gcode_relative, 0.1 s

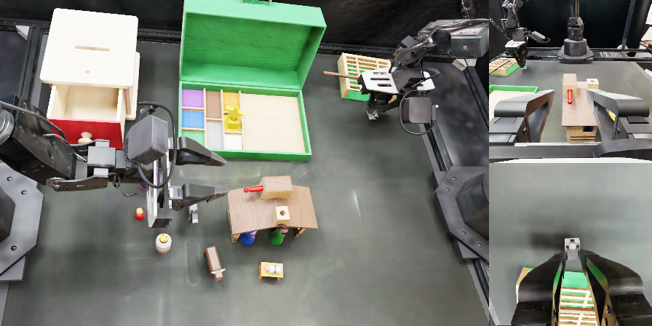R 238 -282 32, 0 -2 -100, -6 100 -2, 14. L 11 95 158, 3 -99 -12, -100 -3 0, 40. Camera -260 191 700, 46 -21 -86, -10 -98 19

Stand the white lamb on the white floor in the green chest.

T1 G91 G1 X-8.1 Y13.2 Z3.4 A0.0 B0.0 C0.0 S1.8
T2 G91 G1 X0.0 Y0.0 Z0.0 A0.0 B0.0 C0.0 S39.7
